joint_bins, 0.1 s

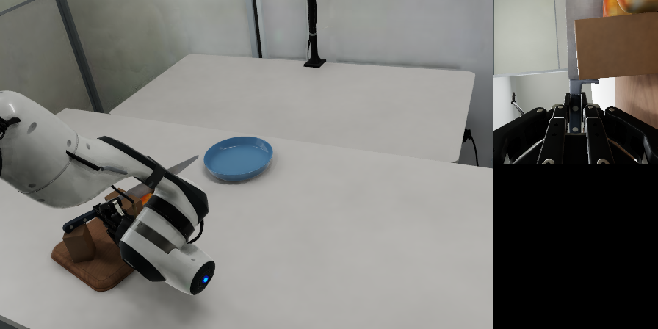R joints -8 14 -7 -141 87 88 -60, 463 155 101, 19 98 0, -9 2 -100, 16. Camera -18 -619 738, 67 49 -56, 51 -85 -12

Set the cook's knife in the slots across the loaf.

128 128 128 128 128 128 128 0
